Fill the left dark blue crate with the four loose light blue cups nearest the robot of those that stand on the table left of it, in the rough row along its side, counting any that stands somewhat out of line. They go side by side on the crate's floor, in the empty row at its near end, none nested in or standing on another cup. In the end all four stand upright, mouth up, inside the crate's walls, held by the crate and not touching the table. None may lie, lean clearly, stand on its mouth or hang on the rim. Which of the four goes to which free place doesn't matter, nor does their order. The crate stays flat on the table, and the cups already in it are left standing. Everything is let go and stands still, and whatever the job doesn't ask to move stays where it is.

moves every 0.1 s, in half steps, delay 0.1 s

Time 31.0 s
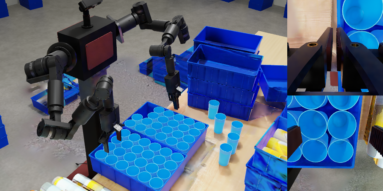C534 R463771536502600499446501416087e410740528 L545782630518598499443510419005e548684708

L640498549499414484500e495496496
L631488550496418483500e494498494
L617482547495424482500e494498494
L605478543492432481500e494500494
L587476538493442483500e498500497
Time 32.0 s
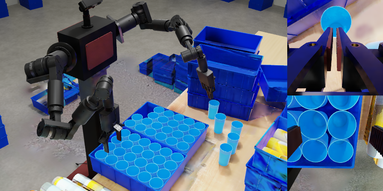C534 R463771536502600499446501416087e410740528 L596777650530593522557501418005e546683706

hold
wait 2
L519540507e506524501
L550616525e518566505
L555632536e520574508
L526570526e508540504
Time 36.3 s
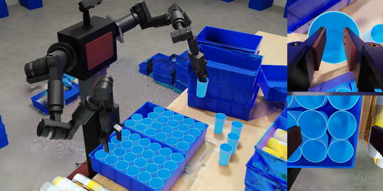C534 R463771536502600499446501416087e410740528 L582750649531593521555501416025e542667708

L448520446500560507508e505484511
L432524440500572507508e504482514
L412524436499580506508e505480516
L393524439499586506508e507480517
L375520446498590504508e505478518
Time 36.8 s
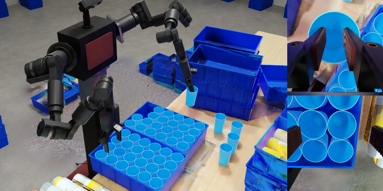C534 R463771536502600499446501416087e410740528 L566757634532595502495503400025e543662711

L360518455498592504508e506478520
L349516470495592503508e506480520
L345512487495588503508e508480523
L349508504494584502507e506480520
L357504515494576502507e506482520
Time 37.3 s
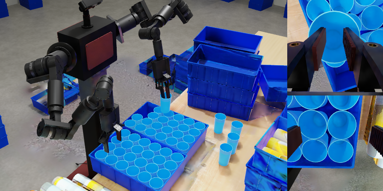C534 R463771536502600499446501416087e410740528 L524762624515595474416499446025e545657717

L372502524493566500507e504486517
L395502526493554500507e504488514
L423500525496540501507e502492511
L456498517498522501507e502494506
L486500507500508500507e499498503
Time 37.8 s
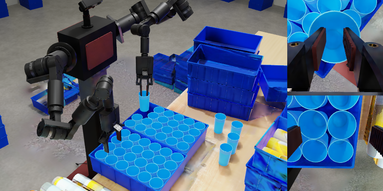C534 R463771536502600499446501416087e410740528 L497763629499594466400497493025e546654720

L498500501500500500507
L499500498500500500507
L500500500500500500507
L500500500500500500507
L503516498499500498507e502508496
L509558492499498498507e505528482
L512604492499498498507e506550470
L504628502500500500507e507562464
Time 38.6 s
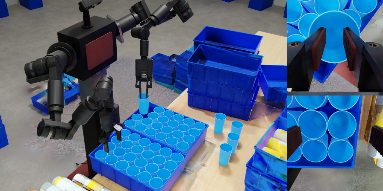C534 R463771536502600499446501416087e410740528 L497769628499593464400497495025e546657718

L492622513503504501507e505560468
L490584514504504502507e503542479
L494536509503504501507e502518492
L498508504500500500507
L500500500500500500507
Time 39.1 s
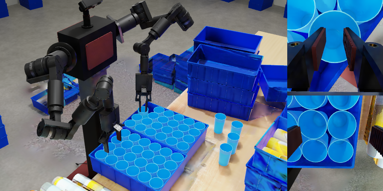C534 R463771536502600499446501416087e410740528 L496791630498594465400497496025e547667712

L500500500500502500507
L500500500500500500507
L500500500500500500507
L503510501500500500507e502506499
L504526499500500500507e501516494
L504530499500500500507e503518493
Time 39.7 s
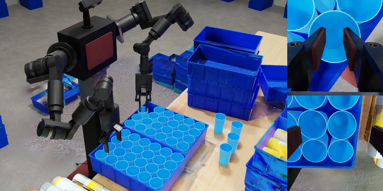C534 R463771536502600499446501416087e410740528 L496792629498594465400497497025e547668712

L503518501500500500507e501510497
L501504502500500500507
L500502500500500500507
L500502500500500500507
L500500500500500500507
L501502502500500500496
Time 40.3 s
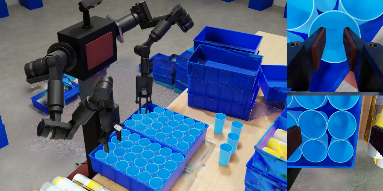C534 R463771536502600499446501416087e410740528 L496794629498593464400497497025e548670712

hold
hold
hold
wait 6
L499488503500500500486
L499478503500500500486
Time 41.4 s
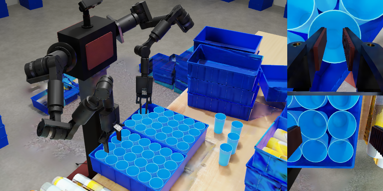C534 R463771536502600499446501416087e410740528 L497795629498593464400497497020e548669712

L500442512500500500492
L502408521
L518416510
L535440499
L543452496e528500532
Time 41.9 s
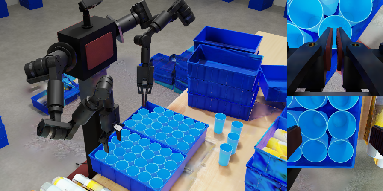C534 R463771536502600499446501416087e410740528 L497780632498593464400497498006e550662718

L542452494e527504530
L524472496
L506492498
hold
hold
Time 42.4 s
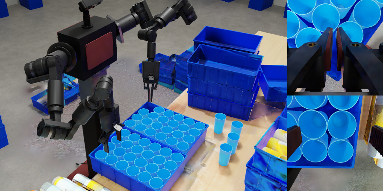C534 R463771536502600499446501416087e410740528 L506771632499593464400497497006e555662724

L508500494e500502500
L533502481500494500500e503508498
L568508465503484501500e504514495
L599514454503478501500e507522493
L629516449501472502500e511528495
L654522454503468501500e511532495
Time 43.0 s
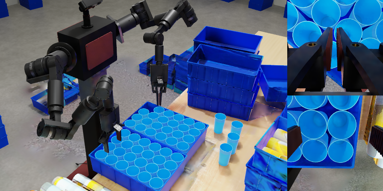C534 R463771536502600499446501416087e410740528 L522773623502594465401497485006e556665723

L673528465504466502500e511536495
L684530477503466501500e512538497
L690528494502464499500e512540497
L686526509502466499500e511538498
L675524521502470499500e509536496
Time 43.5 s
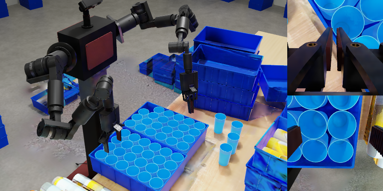C534 R463771536502600499446501416087e410740528 L568780617512594469410498457006e559674722

L653520529502474499500e508534497
L626516532501478497500e506528498
L594512527501482497500e504522499
L555506519502490499500e502514499
L522502507e500504500
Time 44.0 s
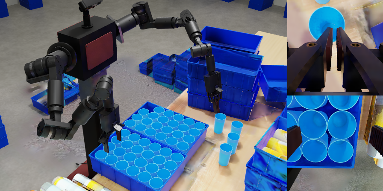C534 R463771536502600499446501416087e410740528 L602783623520594474420500440006e561681722

hold
hold
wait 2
L504516495e497510492
L515550483e487538473
L522576476499498498500e478560459
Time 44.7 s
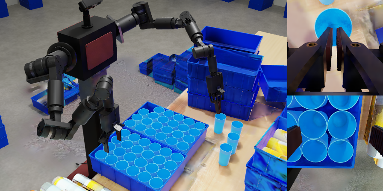C534 R463771536502600499446501416087e410740528 L605786623520595474420500440006e560684721

L515566483e480552470
L504532492e492524488
L499510498
hold
hold
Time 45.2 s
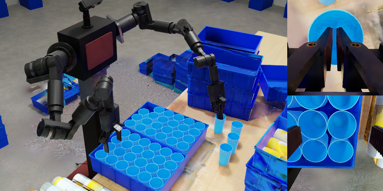C534 R463771536502600499446501416087e410740528 L608797620521594474421501439006e556692715

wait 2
L500500500498500501526
L500500500500500500526
L500500500500500500518
L500500500500500500509
L500500500500500500507
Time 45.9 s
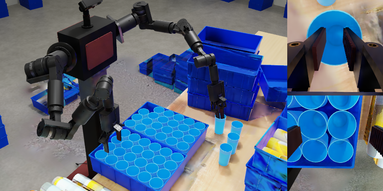C534 R463771536502600499446501416087e410740528 L608796620521594474421500439025e557692715

L500500500500500500506
L500500500500500500506
L500492500500500500506
L500486500500500500506
L501458502500500500506
L502430499500500500506
L502402499499500498506
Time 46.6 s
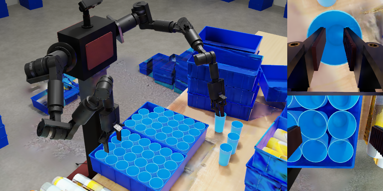C534 R463771536502600499446501416087e410740528 L607791620520594474421501439025e557689716

L500388500499500498506
L485386503498500501506
L464392504498500501506
L459394508499502498506
L459394508499502498506
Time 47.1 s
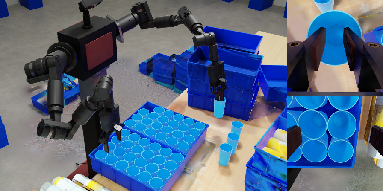C534 R463771536502600499446501416087e410740528 L602764621520594474421500439025e557674720

L479436504500502500506
L494480499500500500506
L498500501500500500506
L500500500500500500506
L501500502500500500506
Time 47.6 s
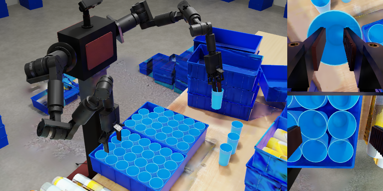C534 R463771536502600499446501416087e410740528 L598753622520594473421500439026e556667723

L500500500500500500506
L500500500500500500506
L489502498500502500506e500498500
L458510494503506501506e497498499
L418518492505512504506e496496498
L382524492508516504506e494492499
L352526497508520504506e494490499
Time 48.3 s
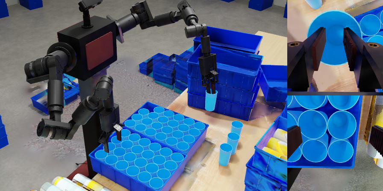C534 R463771536502600499446501416087e410740528 L587756621517595475418500443026e556667723

L330526507507526503506e496490501
L320524521507530500506e494488502
L316520533507532500506e492488498
L322514546506532498506e492490498
L336510556502532496506e493490497
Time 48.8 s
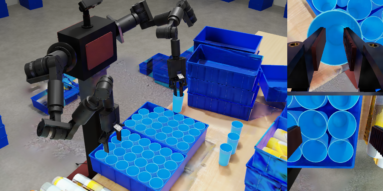C534 R463771536502600499446501416087e410740528 L541762626510597478407501464026e554664722

L354508562502532496506e494490499
L376506563502528496506e493492497
L403504557499522496506e494492499
L432502545498518497506e498494501
L460502526499512498506e498496501
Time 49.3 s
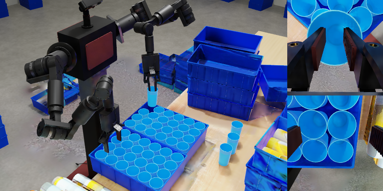C534 R463771536502600499446501416087e410740528 L508764642508597477401505486026e553662722

L485500510500504500506e500498500
L497500502500500500506
L500500500500500500506
L500500500500500500506
L500500500500500500506
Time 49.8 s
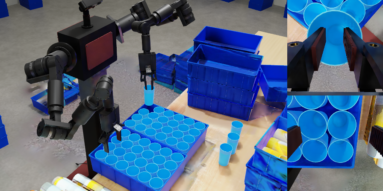C534 R463771536502600499446501416087e410740528 L505764644507597477401505489026e553661722

L506534494500500500506e502516492
L511612488499498498506e506554472
L507670496502500499506e508586461
L495644511503504501506e506576470
L493568512503502501506e502536489
L496516505501502502506
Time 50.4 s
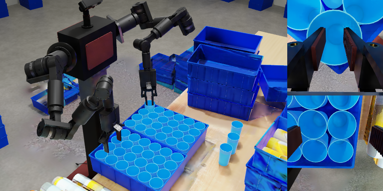C534 R463771536502600499446501416087e410740528 L506790643508597477401506489026e554675716

L498502501500500500506
L500498500500500500506
L500500500500500500506
L502500499500500500506
L500510500500500500506e501506497
L501528502500500500506e501516494
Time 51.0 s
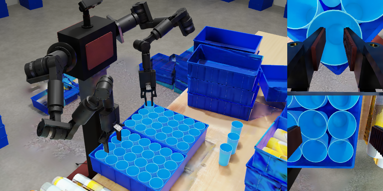C534 R463771536502600499446501416087e410740528 L505792643507597477401505490026e554676716

L501532502500500500506e501518494
L499516503500500500506e501508497
L498504501500502500506
L500500500500500500506
L500500500500500500506
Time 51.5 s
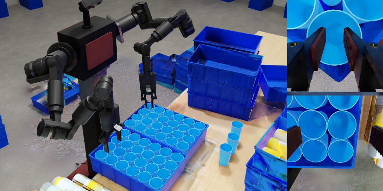C534 R463771536502600499446501416087e410740528 L506796643508597476401505490026e554678715

L500500500500500500506
L500500500500500500496
hold
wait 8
L499492503500500500485
L501482504500500500485
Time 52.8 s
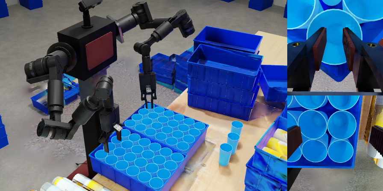C534 R463771536502600499446501416087e410740528 L506796643508597476401505490020e554677715

L497442509500500500493
L495404515
L497436507
L499482498e503500505
Le503510498
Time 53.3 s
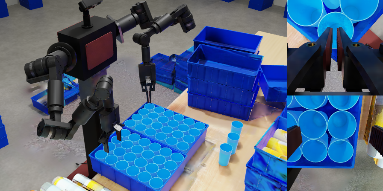C534 R463771536502600499446501416087e410740528 L505782645508597476401505490006e555671719

hold
hold
L498458511500500500540
L494416520500500500540
L493398519500500500540
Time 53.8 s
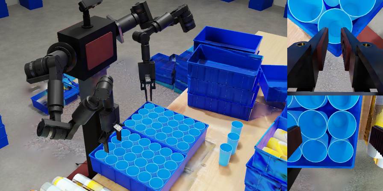C534 R463771536502600499446501416087e410740528 L504777647508597477401505490028e555669720

L493398522500500500540
L493398522498500501536
L493398522498500501523e500470526
L495440511500498500509e500488512
L497482499
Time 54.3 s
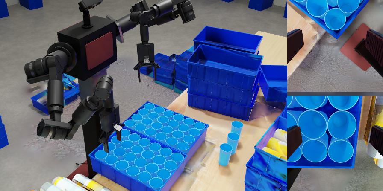C534 R463771536502600499446501416087e410740528 L502752653507597477401505490083e555659727

hold
hold
hold
hold
hold
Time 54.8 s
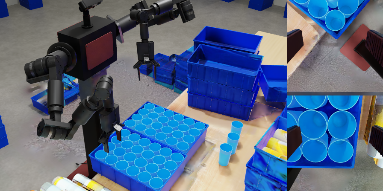C534 R463771536502600499446501416087e410740528 L502751653507597477401505490084e555659727

hold
hold
hold
hold
hold
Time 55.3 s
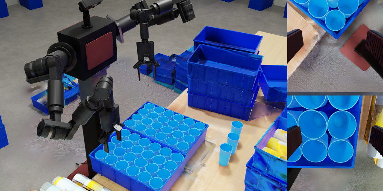C534 R463771536502600499446501416087e410740528 L502751653508597477401505490084e555659727

hold
hold
hold
hold
hold
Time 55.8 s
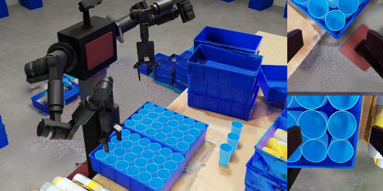C534 R463771536502600499446501416087e410740528 L502751653508597477401505490084e555659727

done
